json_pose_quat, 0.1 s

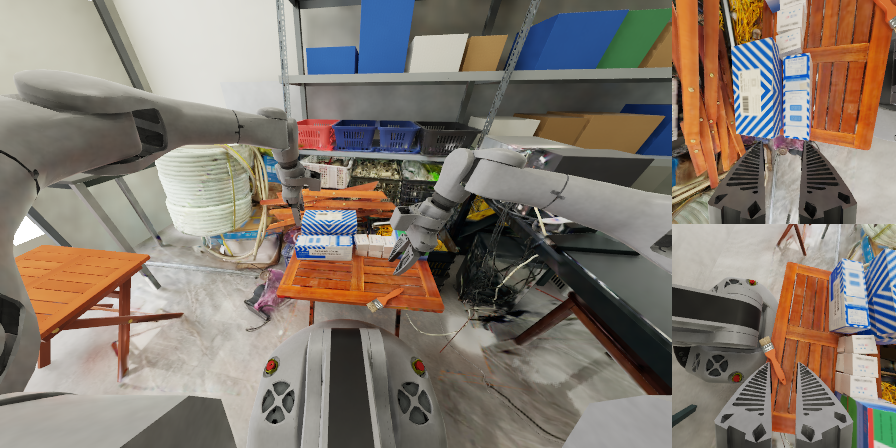R 321 -159 150, 7 29 -95, 99 7 10, 45. L 536 172 204, 31 0 -95, -95 3 -31, 70. Base. Camera -122 27 600, 83 0 -55, 0 -100 0
{"right": {"position": [0.321, -0.159, 0.150], "rotation": [0.072, -0.667, -0.729, -0.133], "gripper": 0.045}, "left": {"position": [0.536, 0.172, 0.204], "rotation": [0.115, -0.689, 0.708, -0.109], "gripper": 0.070}, "base": [0.000, 0.000, 0.000]}

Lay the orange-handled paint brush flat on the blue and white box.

{"right": {"rotation": [0.071, -0.668, -0.729, -0.134], "gripper": 0.044}, "left": {"position": [0.545, 0.203, 0.233], "rotation": [0.126, -0.686, 0.706, -0.118]}}
